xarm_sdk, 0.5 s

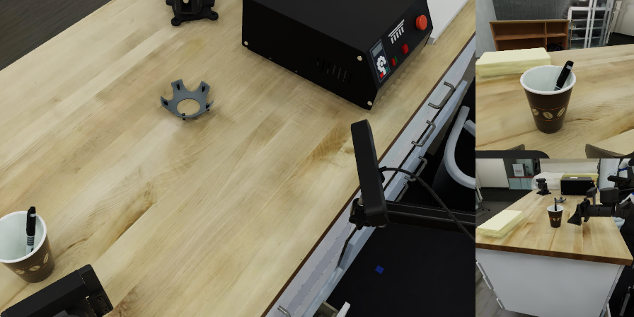R 533 79 58, 98 7 -17, 7 -100 1, 74. Camera 134 4 786, 53 -32 -79, -51 -86 1
arm.set_servo_cartesian([533.3, 79.4, 58.3, 178.0, -79.9, 6.0])
arm.set_gripper_position(850)

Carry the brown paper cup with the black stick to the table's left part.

finish()
